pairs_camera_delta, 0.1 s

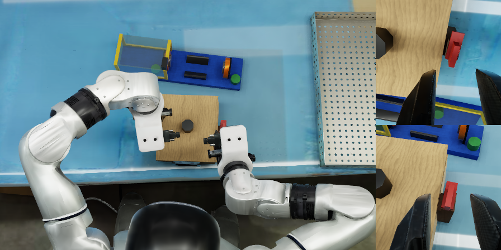R 79 18 850, -12 -63 77, 99 -14 3, 31. L -80 -8 846, 0 28 96, -99 12 -3, 31. Camera 955, 0 -24 -97

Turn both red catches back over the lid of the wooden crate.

R: position x=+2 y=-4 z=+15 rotation rx=+0.4 ry=+0.2 rz=+0.5 grip=-7 | L: position x=-2 y=+4 z=+17 rotation rx=+0.0 ry=-0.6 rz=+0.0 grip=-7
